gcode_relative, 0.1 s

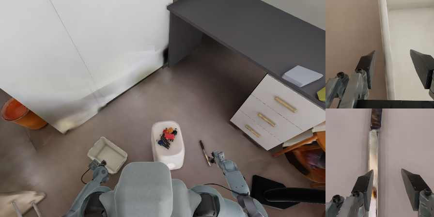R 353 -468 52, 47 15 -87, 31 -95 0, 39. L 292 442 105, 40 32 -86, 78 -62 13, 47. Camera -6 -44 1542, 49 -1 -87, -1 -100 1

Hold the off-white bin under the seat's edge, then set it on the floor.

T1 G91 G1 X7.2 Y6.0 Z-0.2 A0.0 B0.0 C0.0 S37.9
T2 G91 G1 X0.0 Y0.0 Z0.0 A0.0 B0.0 C0.0 S45.9
